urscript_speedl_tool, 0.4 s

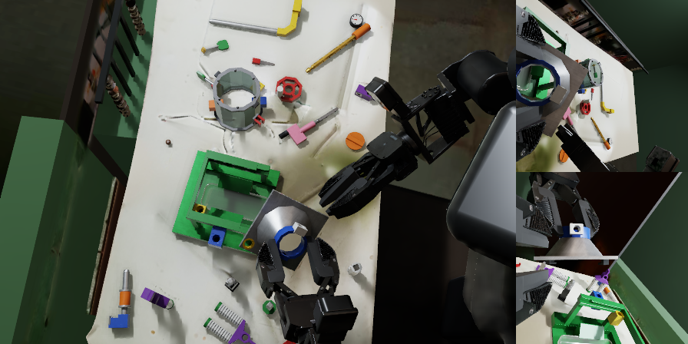R 124 918 224, -78 23 -58, -20 78 59, 27. L 54 896 156, -17 38 91, 98 18 11, 52. Camera 1105, 0 96 30, 100 0 0

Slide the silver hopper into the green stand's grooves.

speedl(in_tool([0.002, -0.001, 0.030, -0.02, 0.00, -0.01]), a=5) # right
rq_move(193) # right
speedl(in_tool([0.000, 0.001, 0.000, 0.00, 0.00, 0.00]), a=5) # left
rq_move(145) # left
